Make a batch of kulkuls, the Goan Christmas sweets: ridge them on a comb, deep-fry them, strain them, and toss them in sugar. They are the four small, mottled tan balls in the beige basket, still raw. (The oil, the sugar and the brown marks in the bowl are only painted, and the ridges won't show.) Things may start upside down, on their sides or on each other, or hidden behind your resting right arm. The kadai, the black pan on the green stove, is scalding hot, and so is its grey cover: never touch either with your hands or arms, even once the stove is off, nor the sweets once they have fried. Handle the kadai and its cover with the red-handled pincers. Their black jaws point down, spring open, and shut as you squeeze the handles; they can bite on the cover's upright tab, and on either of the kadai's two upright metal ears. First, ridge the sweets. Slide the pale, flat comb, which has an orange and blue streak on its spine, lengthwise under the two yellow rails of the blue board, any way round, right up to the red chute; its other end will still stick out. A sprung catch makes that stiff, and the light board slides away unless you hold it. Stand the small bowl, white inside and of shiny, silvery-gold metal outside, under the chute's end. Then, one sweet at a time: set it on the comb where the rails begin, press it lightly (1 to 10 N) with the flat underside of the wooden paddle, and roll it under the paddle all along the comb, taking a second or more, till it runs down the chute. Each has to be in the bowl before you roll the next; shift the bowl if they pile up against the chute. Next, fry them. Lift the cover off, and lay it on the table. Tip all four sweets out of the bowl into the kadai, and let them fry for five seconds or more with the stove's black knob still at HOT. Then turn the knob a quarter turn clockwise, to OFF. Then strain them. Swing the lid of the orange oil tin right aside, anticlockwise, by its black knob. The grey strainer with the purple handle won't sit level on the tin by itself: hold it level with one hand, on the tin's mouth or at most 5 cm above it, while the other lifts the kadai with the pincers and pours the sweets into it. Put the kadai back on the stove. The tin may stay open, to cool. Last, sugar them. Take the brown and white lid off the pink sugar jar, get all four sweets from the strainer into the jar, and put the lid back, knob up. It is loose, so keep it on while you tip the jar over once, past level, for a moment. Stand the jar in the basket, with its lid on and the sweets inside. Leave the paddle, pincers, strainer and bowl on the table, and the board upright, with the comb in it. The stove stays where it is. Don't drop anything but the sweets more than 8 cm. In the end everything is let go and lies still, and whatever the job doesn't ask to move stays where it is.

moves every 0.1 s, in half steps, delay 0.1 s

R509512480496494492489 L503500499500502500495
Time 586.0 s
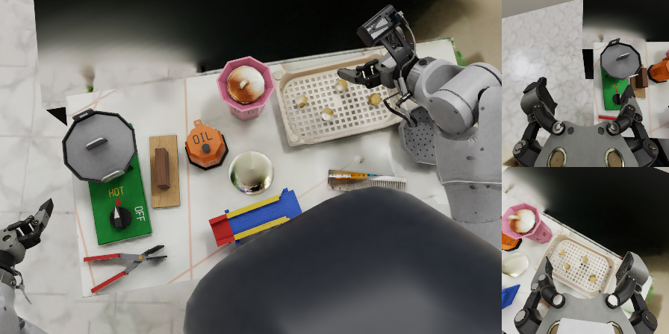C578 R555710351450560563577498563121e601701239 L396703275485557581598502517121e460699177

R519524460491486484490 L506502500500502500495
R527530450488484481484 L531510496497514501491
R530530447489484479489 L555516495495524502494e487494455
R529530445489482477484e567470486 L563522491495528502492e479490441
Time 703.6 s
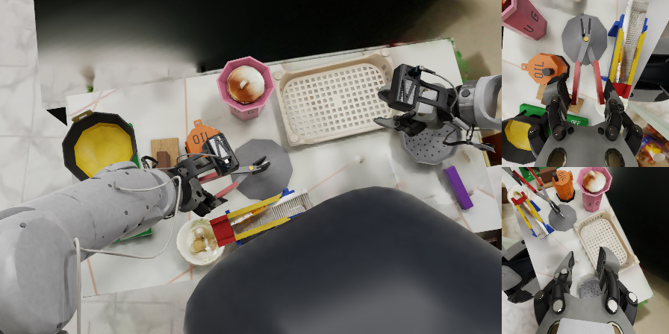C578 R560704318428567519525499597043e639604262 L483725286547585523547499412062e447597242

L451456476498504489500e441476457
L446460472496502488500
L446462474498502489500
L445468471500502487500
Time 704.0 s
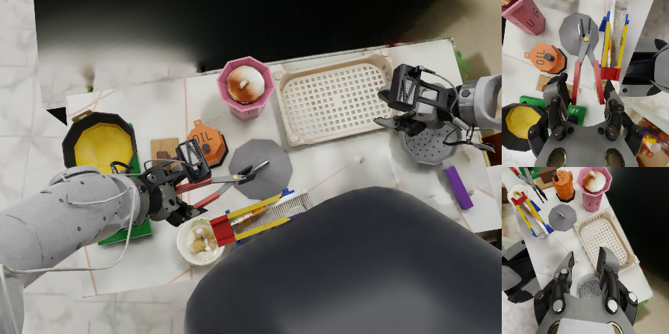C578 R560704318428567519525499597043e639604262 L474717279554582519543493410062e437593235

L443474469500502487500
L442480466500502487500e439506452
L439484469502504488500e436512449
L441490470505502487500
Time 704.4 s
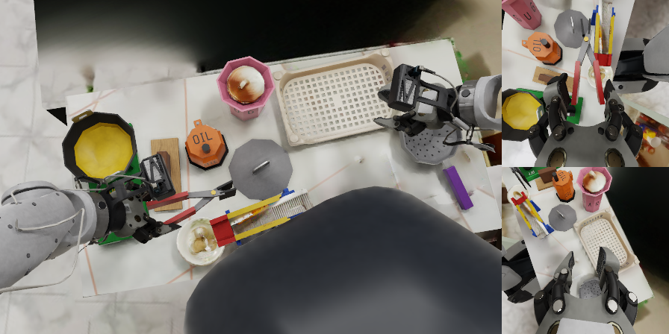C578 R560704318428567519525499597043e639604262 L463713272562577516538489408062e427592227

L442496466504502489500
L441498464504502489500
L440500465504502489500
L441508464504504489500e451534452
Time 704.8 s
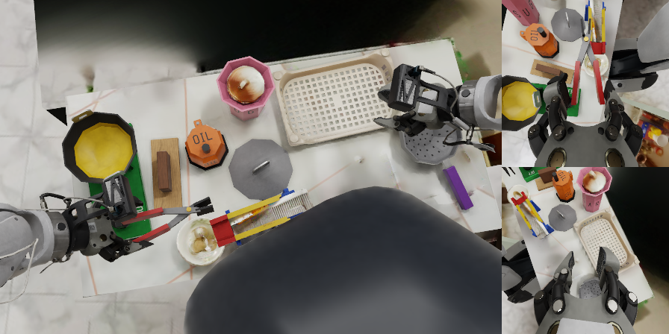C578 R560704318428567519525499597043e639604262 L451712264569571516533489406062e417596219

L443512464506504489500e453540453
L445520469508502490500
L447528470508502490500
L450538469505502491500
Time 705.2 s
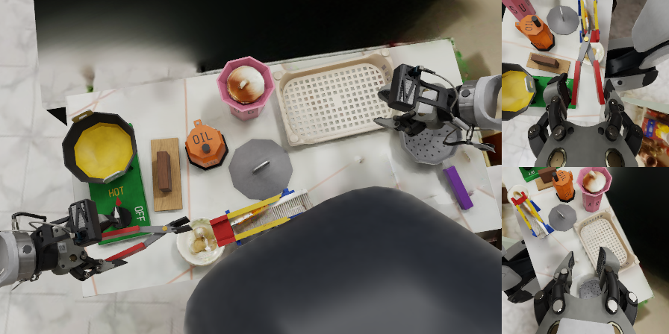C578 R560704318428567519525499597043e639604262 L440715257575565516528491404062e409604212

L453546470507502494500
L461552473507502494500
L466556477507502494500
L470560478508502496500e486570491
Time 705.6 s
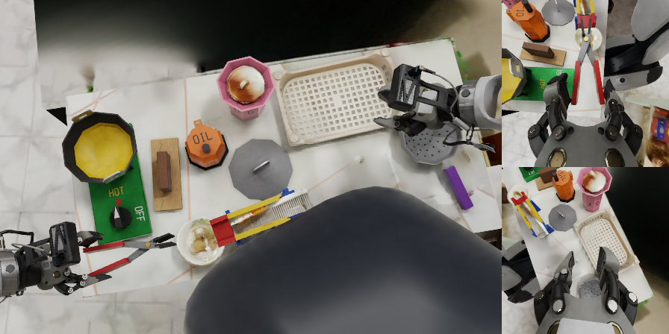C578 R560704318428567519525499597043e639604262 L432724251578560516525495403062e405616211

L471562479508502496500e487572489
L473562482508502496500
L475558482505502498500
L485538488
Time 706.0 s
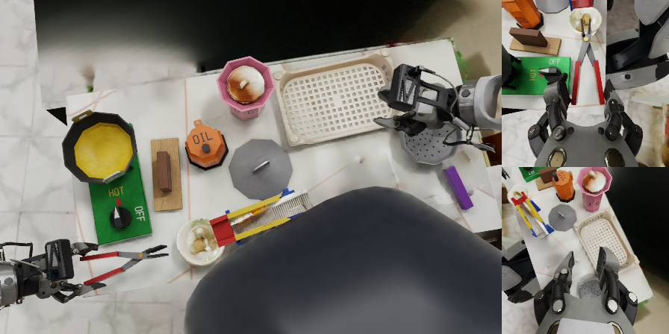C578 R560704318428567519525499597043e639604262 L426736247580557518522500402062e404629210

L489532494503500499500
L490532498e502544490
L491534495503500499500e502544488
L492520497
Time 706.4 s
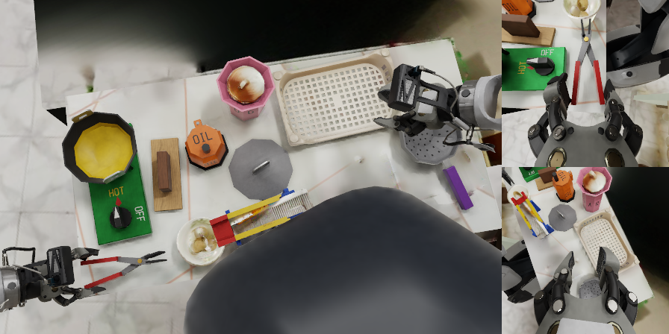C578 R560704318428567519525499597043e639604262 L424744245581556518521501402062e405638210

L494516498
L497514501
L501514503
L499514502
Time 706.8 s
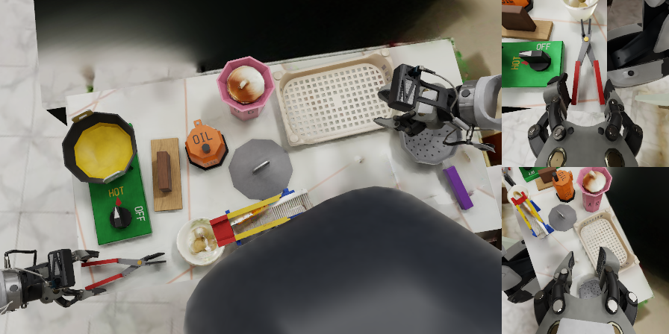C578 R560704318428567519525499597043e639604262 L423747244581556518521501402062e405643210

L499512504
L499512504
L499510504e500518489
L499506502501500498523e498512487
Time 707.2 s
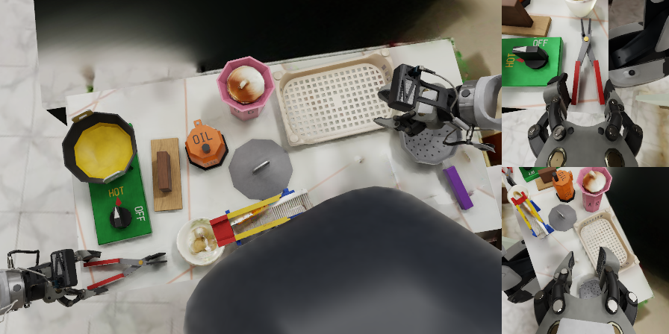C578 R560704318428567519525499597043e639604262 L424750245581556518521501402062e406646210

L497502501500498500522
L496502499499498502513
L494500498
L494500498
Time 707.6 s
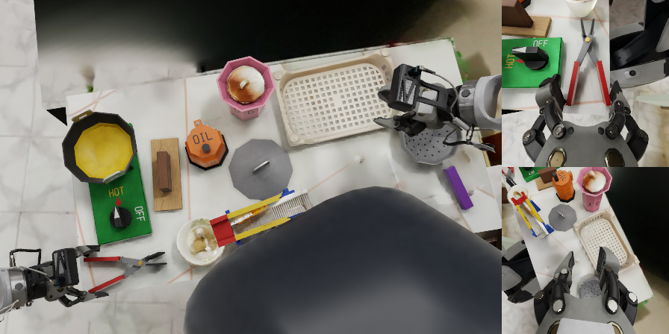C578 R560704318428567519525499597043e639604262 L424750245581556518521502402085e406647209

L496500499
L496500499
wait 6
L486478497
L476456496
L478444496504502501495
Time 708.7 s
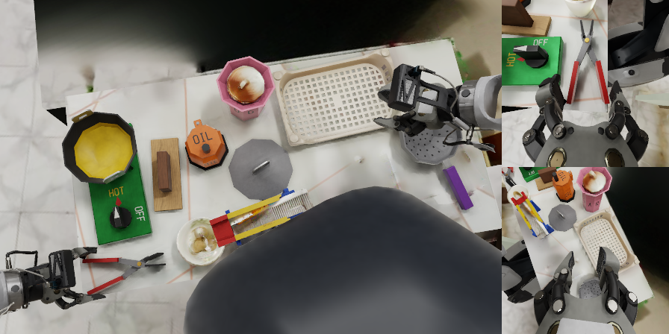C578 R560704318428567519525499597043e639604262 L422748244581556518521501402085e405645208

L488442498505502504495
L523464502510504512483
L555484507513508517485e481440453
L574488506513510516479e486454452
